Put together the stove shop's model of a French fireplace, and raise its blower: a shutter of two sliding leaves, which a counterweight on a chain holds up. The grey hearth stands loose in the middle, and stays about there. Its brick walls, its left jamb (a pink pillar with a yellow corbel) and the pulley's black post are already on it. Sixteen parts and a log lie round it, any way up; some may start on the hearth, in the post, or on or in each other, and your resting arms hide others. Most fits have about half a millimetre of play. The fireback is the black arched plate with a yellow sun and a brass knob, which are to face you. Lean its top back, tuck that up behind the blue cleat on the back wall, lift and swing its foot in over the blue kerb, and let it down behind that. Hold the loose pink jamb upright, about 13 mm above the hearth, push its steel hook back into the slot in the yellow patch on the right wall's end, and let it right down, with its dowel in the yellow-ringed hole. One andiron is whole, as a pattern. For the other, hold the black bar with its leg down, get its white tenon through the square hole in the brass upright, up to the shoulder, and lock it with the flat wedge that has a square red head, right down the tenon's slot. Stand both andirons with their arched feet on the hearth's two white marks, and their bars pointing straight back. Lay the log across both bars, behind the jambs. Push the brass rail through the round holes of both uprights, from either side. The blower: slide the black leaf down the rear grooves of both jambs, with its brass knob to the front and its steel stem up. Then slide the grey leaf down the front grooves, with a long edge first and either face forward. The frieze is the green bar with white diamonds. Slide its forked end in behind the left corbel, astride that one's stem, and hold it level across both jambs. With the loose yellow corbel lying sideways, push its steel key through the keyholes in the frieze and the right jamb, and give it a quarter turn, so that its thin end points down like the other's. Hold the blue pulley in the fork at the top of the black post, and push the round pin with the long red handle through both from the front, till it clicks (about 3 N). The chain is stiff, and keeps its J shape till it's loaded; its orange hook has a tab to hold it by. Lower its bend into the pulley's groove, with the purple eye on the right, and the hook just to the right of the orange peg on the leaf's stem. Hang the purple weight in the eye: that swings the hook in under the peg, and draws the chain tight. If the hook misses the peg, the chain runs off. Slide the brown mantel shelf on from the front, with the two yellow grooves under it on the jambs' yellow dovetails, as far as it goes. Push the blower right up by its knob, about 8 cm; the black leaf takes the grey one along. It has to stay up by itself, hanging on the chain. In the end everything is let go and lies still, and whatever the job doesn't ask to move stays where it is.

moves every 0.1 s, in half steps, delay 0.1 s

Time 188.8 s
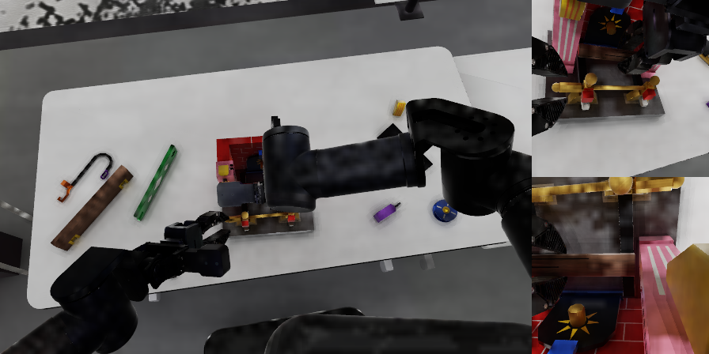C569 R506720331497592539493461592019e567613298 L477708303545575548509550414024e402621210

R500504510508498500490
R499502514510498500490
R499504514512500501490
R500504510508500502490
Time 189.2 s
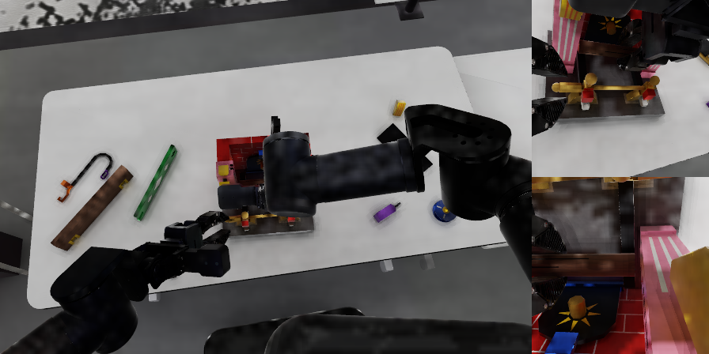C569 R506720334497589546493454588019e567615297 L477708303545575548509550414024e402621210

R500502510506500501490
R498500516508500502490
R499502514508500500490
R499502512506500499490
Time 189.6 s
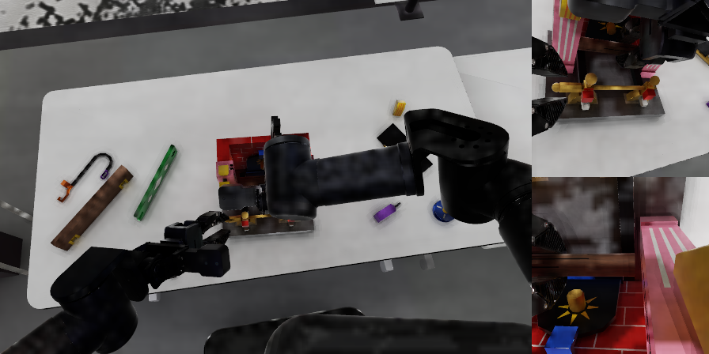C569 R505720336496586551493449586019e567616296 L477708303545575548509550414024e402621210

R499504512506500499490
R499506514506498501490
R499506514506498501490
R500506510
